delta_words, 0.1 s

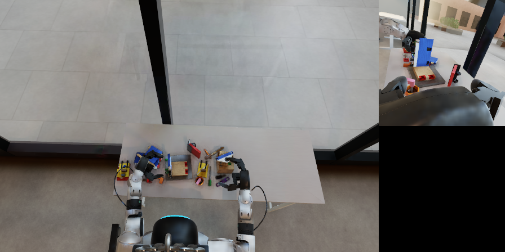R 171 966 276, -90 11 43, 40 -23 89, 100, tips -25 25 128, -31 139 123, -51 43 53. L -113 1022 314, 96 26 7, -7 0 100, 77, tips 22 32 128, 22 117 127, 47 33 51. Camera 1110, 1 89 45, 100 -2 0

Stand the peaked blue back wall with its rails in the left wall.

R right 0 L left 2 near 1 tipright 1 open 6t500501500i500499500
